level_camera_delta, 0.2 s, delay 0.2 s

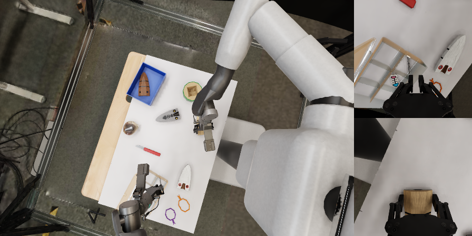R 126 891 -11, 6 94 -34, -99 0 -17, 58. L -91 828 -269, 25 97 4, 96 -25 12, 12. Camera 927, -1 100 6, 100 1 0

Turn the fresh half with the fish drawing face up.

R500501501500500500459 L500500500500500500499
